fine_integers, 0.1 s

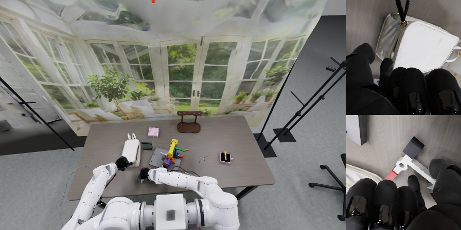R 334 200 14, 2 3 -100, -54 -84 -4, 31, tips -20 -130 207, -8 -164 200, -10 -118 108, 4 -116 106, 15 -113 97. L 381 339 102, -1 1 -100, 84 -55 -1, 22, tips -12 143 196, -3 159 184, -8 128 111, 4 125 96, 20 119 86. Camera -103 -8 1268, 65 -3 -76, -5 -100 -1
33428,20023,1419,-29805,8667,-168,3068,-2033,-13032,20668,-791,-16365,20010,-979,-11764,10796,416,-11555,10644,1525,-11267,9664,38144,33872,10216,-27528,-14838,35,2160,-1249,14261,19642,-279,15862,18366,-786,12843,11126,433,12488,9633,2028,11871,8621

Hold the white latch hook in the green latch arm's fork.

33397,20213,1117,-29718,8631,-142,1531,-1357,-13735,20404,-309,-15405,19501,-969,-11758,10807,422,-11552,10652,1509,-11276,9642,38136,33863,10222,-27518,-14857,38,2434,-1249,14261,19642,-244,15776,18310,-801,12849,11108,433,12488,9632,2028,11871,8621
